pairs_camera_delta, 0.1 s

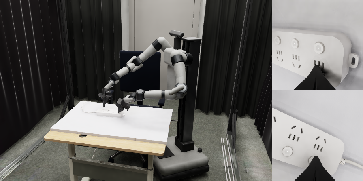R -250 121 1864, -11 97 -20, -94 -17 -30, 0. L -131 159 1824, -46 67 58, 84 53 5, 0. Camera 816, 0 -94 -34

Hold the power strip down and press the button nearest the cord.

R: position x=-3 y=-6 z=-1 rotation rx=-0.3 ry=-0.8 rz=-0.2 | L: position x=+2 y=+4 z=+1 rotation rx=+0.0 ry=+0.5 rz=-1.0
